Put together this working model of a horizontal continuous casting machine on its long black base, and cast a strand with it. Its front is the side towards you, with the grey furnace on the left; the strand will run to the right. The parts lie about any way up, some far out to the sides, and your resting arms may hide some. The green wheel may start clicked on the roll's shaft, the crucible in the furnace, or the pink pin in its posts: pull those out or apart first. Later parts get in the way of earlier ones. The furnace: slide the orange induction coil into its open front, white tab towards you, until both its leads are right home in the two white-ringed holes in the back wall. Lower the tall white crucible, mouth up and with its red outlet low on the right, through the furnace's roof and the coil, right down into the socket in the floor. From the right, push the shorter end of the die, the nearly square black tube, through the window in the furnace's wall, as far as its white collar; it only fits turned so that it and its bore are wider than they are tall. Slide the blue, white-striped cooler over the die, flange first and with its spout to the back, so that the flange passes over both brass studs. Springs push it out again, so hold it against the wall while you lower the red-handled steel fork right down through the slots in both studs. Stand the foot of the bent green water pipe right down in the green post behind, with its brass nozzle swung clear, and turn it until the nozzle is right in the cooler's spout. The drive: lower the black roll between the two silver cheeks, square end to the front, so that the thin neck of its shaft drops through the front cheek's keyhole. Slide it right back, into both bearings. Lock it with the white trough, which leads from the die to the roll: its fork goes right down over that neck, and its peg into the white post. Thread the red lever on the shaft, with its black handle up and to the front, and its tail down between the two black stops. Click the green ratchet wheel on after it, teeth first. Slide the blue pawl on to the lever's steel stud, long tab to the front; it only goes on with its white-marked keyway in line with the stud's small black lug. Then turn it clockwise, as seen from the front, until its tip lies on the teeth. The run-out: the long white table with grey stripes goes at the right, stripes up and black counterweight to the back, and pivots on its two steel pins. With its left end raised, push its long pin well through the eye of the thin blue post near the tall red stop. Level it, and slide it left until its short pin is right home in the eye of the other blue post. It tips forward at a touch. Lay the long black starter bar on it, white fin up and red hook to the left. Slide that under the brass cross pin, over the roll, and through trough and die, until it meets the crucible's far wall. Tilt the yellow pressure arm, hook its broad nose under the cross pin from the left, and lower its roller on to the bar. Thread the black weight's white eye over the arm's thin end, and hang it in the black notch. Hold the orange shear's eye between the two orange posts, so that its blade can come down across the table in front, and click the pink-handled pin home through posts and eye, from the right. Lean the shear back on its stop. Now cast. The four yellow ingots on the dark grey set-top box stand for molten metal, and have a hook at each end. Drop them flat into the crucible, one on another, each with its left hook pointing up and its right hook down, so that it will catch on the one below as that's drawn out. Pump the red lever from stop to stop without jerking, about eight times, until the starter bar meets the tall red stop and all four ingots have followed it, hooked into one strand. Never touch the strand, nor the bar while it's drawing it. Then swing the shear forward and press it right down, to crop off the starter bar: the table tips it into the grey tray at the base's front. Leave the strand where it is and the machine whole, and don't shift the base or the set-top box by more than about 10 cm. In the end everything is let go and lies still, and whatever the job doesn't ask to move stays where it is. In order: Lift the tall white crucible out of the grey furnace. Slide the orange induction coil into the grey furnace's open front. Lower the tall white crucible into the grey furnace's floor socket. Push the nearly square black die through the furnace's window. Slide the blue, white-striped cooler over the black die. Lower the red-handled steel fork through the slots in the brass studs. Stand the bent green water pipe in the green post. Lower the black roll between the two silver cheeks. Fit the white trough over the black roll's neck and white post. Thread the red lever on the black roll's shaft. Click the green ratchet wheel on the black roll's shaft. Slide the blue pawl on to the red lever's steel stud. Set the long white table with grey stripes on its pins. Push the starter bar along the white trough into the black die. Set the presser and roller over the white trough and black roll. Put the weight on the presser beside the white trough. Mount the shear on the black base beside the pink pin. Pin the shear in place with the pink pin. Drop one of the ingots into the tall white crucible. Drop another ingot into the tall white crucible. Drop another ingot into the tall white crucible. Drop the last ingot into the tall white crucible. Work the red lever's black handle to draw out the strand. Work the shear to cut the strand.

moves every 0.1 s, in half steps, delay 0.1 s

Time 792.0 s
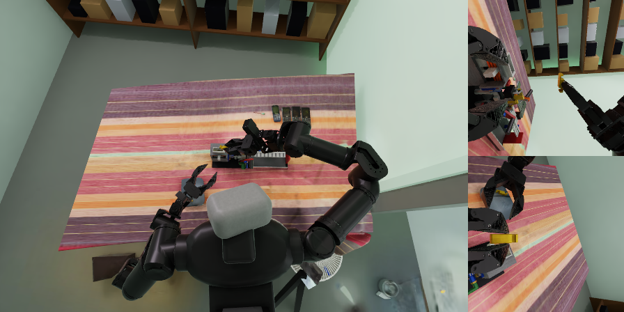C572 R482749340420559512530522593016e606692294 L468774323564500577576506436057e401738202

R485510514505492494490 L481524505492498503500
R487510515505490494490 L481524505492498503500
R487508515506490495490 L480526503491498502500
R490508513505494496490 L484522502494500502500
